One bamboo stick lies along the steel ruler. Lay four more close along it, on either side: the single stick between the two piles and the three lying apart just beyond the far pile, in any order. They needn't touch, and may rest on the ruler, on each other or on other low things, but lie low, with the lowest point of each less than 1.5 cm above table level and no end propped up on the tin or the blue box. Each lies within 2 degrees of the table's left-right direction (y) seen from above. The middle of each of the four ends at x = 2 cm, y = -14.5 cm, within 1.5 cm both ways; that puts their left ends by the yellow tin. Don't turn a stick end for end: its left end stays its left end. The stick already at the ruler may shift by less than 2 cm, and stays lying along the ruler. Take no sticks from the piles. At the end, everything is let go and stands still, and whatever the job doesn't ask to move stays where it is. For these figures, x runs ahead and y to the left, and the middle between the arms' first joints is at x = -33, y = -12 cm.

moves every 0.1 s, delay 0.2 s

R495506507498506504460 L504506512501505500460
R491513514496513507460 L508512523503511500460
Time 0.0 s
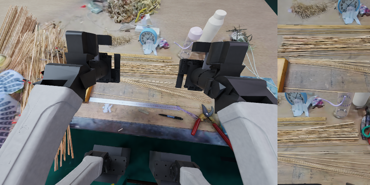C563 R546597315503568573600502494073 L466594321506568573600498494074

R488519520494517510460 L513522531502516501460
R488525520492519511477 L513535532499519502476
R491523516492518510500 L511538526497518503500
R491520516493519510500 L511540525496519503500
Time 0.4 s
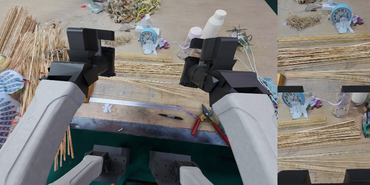C563 R542600320507572570598510481015 L470594333517560578598499480014

R490520516493519510500 L512541526497520503500
R491522513493518509500 L511538525498518502500
R490524513492518509500 L511535526499519502500
R489524514491519510500 L512531529500519502500
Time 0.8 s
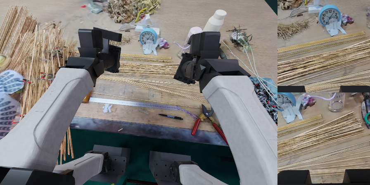C563 R540603325510575566593517467015 L473602341528559576594501465013

R490522514492517509500 L511528529501518502500
R489524514492518509500 L511528530502519502500
R488525514492518509500 L512528531502519501500
R489524513493517509500 L510526529502518501500
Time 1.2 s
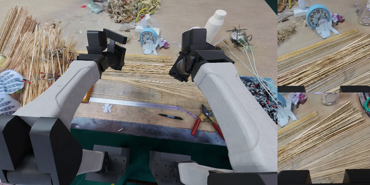C563 R536608331514580558583522450015 L477609353542557571585504447013

R489525513492517509500 L511529529502518501500
R488525513492518509500 L511529532503519501500
R488524514493517509500 L510527530503518501500
R487525513492517509500 L510530529503519502500
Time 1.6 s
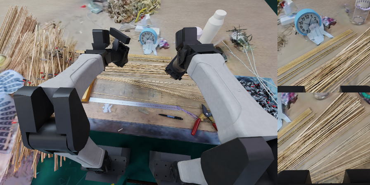C563 R533612336515584552572527436015 L480614364553554565574506434013

R487526514491518509500 L510531531503519502500
R487525514492516509500 L509530528502518501500
R486527514492517509500 L509534527502518501500
R485528514491518510500 L509536528503519501500
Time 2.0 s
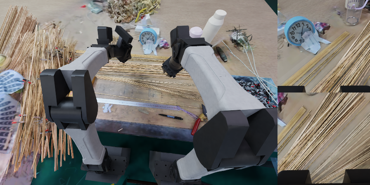C563 R530617341515588544559528424015 L484619375564552557562511422013

R485526512492516509500 L508533524502516501500
R483529514492518511500 L506533520502515501500
R481530515490520513500 L506531519502514501500
R478534519490522515500 L505530519502513501500
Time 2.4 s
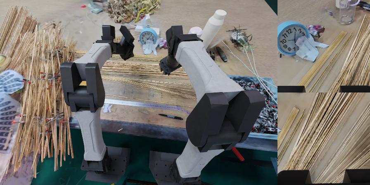C563 R527621346515592537543528414015 L487625383572550548548514414013

R477537520490523515500 L504532517502512501500
R481530511491517512500 L501529510500508500500
R482528509492515511500 L500528507500506500500
R483526508492514510500 L500526505499505500500
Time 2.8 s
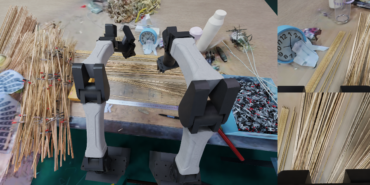C563 R523628353511595528522526406015 L489628389576549543539518410013

R483527510492514510500 L499526505498505500500
R485528504492511508500 L498527503497504500500
R486528502492509507500 L498528502497503500500
R487525501492508506500 L497527501497503501500
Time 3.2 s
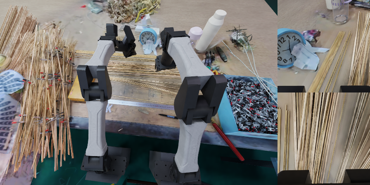C563 R521630357507596525509525403015 L490629391578548541536519409013

R487524501493507506500 L497526500497502501500
R488525500493506506500 L497526501497502501500
R488525499492506505500 L497527500497502500500
R489525499492506505500 L497527500496502500500
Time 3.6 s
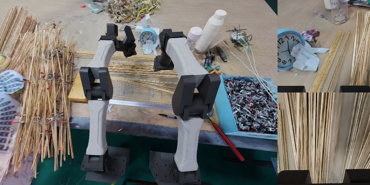C563 R519632359505597523501523403015 L490629392578548539534520408013

R489524499493505505500 L497528499496502500500
R490523496493503504500 L496527499496501500500
R492521495493502503500 L496526498496501500500
R493519494494501502500 L496525498496500500500
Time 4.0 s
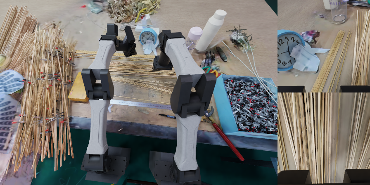C563 R518634360503598521496521402015 L490630393579547539533521408013

R493519494494501502500 L496526498496500500500
R493519493494500501500 L496524497495500501500
R493519493494500501500 L496521496495500501500
R494518493494500501500 L498513498
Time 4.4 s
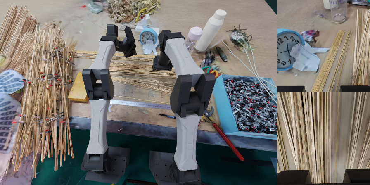C563 R517635360502598520495520402015 L490635392579549537532518407013

R496512495496500501500
R499506498 L500490502
R500501499 L500490502
L500490502
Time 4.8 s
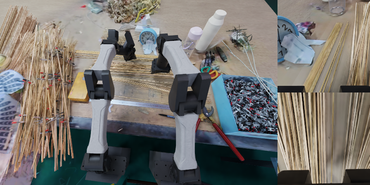C563 R516639359501599516495516401015 L489639392579550535532515407013

L500491502
L500494501
hold
hold
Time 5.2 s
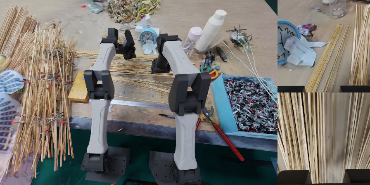C563 R516639359501599516495516401015 L489636393579549536532517407013

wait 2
R501507497498500500505 L500507498
R501514496497500500505 L500513496498501500500
R501518495496500499500 L500514494496501500500
R501520495495500499500 L500509496
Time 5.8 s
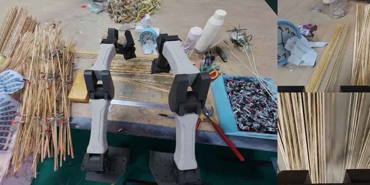C563 R516639359501599516495516401019 L489639392579550536532516407013

R501519496496500499500 L500510497498501500500
R501518497496500499500 L500513497
R501516497497500500500 L500513496497500500500
R501516497497500500500 L500515497497500499500
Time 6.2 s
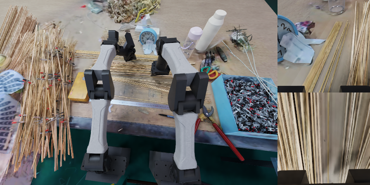C563 R516644357502599512495512401019 L489640391579550535531515406013

R501515497497500500500 L500518496496500499500
R500516498497500500500 L500518496495500499500
R501517498497500499500 L500519496495500499500
R501517498497500500500 L500521496495500499500
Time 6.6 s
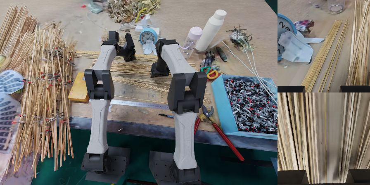C563 R516646357502600509495510401019 L489641391579550535531515406013

R501512499 L500521497496500499500
R501510499 L500520497496500499500
R500510499 L500519497496500499500
R501510499 L500519497496500499500
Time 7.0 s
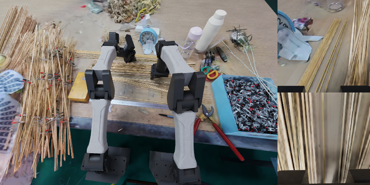C563 R516648356502600508495508400019 L489643391579551534531514406013

R501510499 L500519497496500499500
R500510499 L500517497496500499500
R500510499498500500495 L500516497496500499500
R501509499499500500495 L500513498
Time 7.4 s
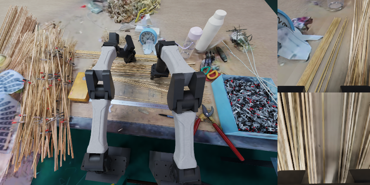C563 R516648356502600508495508400019 L489644391579551533531513406013

R501509500499500500491 L500513498
R501508500499500499493 L500513498497499501500
R499502501500500499495 L500513498497499502500
R497495504502501499500 L500512498498499502500
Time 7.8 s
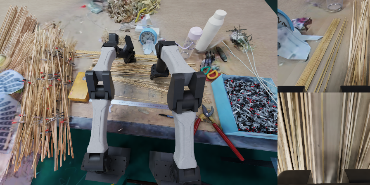C563 R516648356501600507495507400001 L489644391581549532531512406013

R490494504502501499496 L500512498498499502500
R484493504 L499512498498499502500
R477492505 L498511497498499502500
R472490505 L498511498498499502500
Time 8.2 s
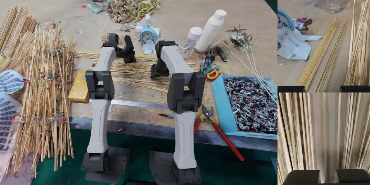C563 R516648356502600507494508400001 L489644391581549533531512406013

R472482503504499501500 L497511498498499503500
R477476502505499501505 L497511498498499503500
R482471502505499502500 L497511498498499503500
R489469503506500502500 L497511498498499503500
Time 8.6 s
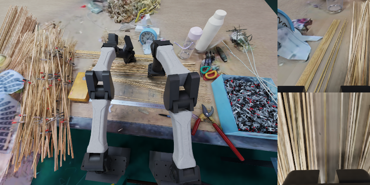C563 R509648357503600509495509401001 L489645391582548532531511406013

R494465505507501502500 L497511498498499503500
R495463505507501502500 L497511498498499503500
R494460506508500502500 L497511498498499503500
R493457506509500502500 L497511498498499503500
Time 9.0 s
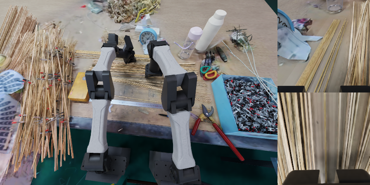C563 R507648356503600509495509401001 L489645391582548532531511406013

R492454506509500502500 L497511498498499503500
R492452506510500502500 L497511498498499503500
R493451507510500502500 L497511498498499503500
R495451507510500502500 L497511498498499503500
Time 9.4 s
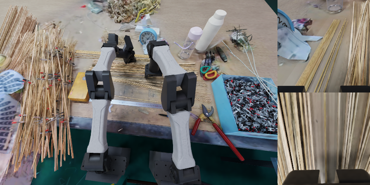C563 R506648356503600509494509401001 L489645391582548532531511406013

R496451507510500502500 L497511498498499503500
R496451507510500502500 L497511498498499503500
R496451507510500502500 L497511498498499503500
R496451507510500502500 L497511498498499503500
R496454506509499502500 L497511498498499503500
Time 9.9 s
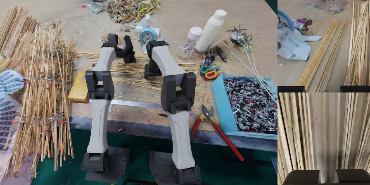C563 R506646356502600510494510401001 L489645391582548532531511406013

R496463506508499501500 L497511498498499503500
R497477504505499501500 L497511498498499503500
R499493500 L497511498498499503500
R501503499 L497511498498499503500
